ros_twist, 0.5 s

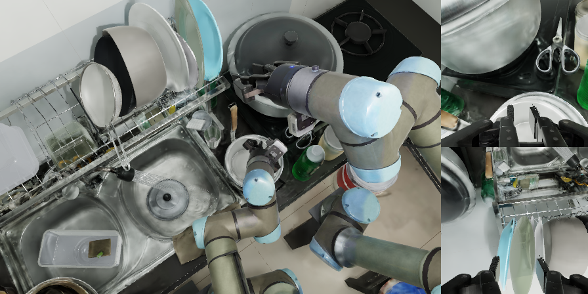R 365 -36 664, 77 8 -63, 2 99 15, 48. L 319 -103 242, 44 -49 -76, -90 -30 -32, 22. Camera 75 230 1264, 29 -20 -93, -57 -82 0

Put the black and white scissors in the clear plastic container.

right_twist: {linear: {x: 0.000, y: 0.000, z: 0.000}, angular: {x: 0.00, y: 0.00, z: 0.00}}
right_gripper: {position: 0.048}
left_twist: {linear: {x: 0.046, y: -0.143, z: -0.076}, angular: {x: -0.49, y: 0.26, z: -0.28}}
left_gripper: {position: 0.022}
